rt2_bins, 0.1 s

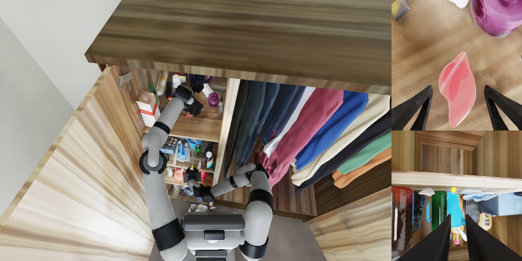R 391 82 -344, 87 5 -48, -5 100 0, 20. L 553 62 20, 34 -26 -90, -60 -80 0, 70. Camera -107 44 860, 54 1 -84, -1 -100 -2

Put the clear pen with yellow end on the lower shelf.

0 127 128 129 128 130 128 196 128 128 127 128 128 128 55
